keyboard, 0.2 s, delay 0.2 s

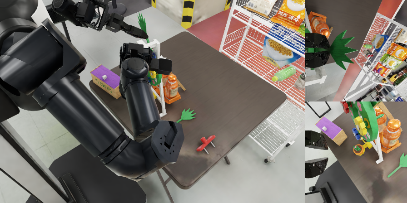R -91 715 658, -16 93 32, -4 32 -95, 20. L -32 610 842, 86 51 5, 40 -62 -68, 8. Camera 820, 0 78 63, 100 0 0

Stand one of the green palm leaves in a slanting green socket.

L> d1 f4 s3 x8
